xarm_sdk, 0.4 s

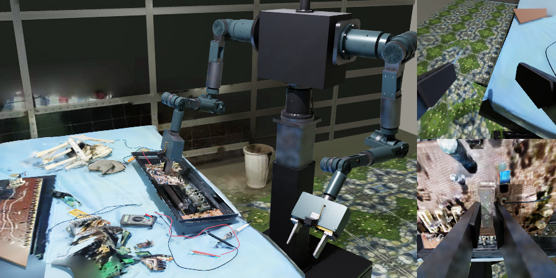R 522 -288 126, 20 -9 -97, -44 -90 -1, 14. L 603 412 129, 75 2 -66, 1 -100 -2, 80. Base. Camera 1611 1012 880, -67 -66 -34, -70 71 0
right.set_servo_cartesian([521.8, -287.6, 126.0, -179.6, -13.0, -26.2])
right.set_gripper_position(151)
left.set_servo_cartesian([603.4, 411.5, 129.5, -178.4, -48.6, -0.9])
left.set_gripper_position(850)
base.move(0.0, 0.0, 0.0)

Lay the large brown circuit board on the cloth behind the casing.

right.set_servo_cartesian([554.1, -349.8, 136.2, -179.7, -7.5, -25.5])
right.set_gripper_position(0)
left.set_servo_cartesian([603.4, 411.4, 129.4, -178.3, -48.6, -1.0])
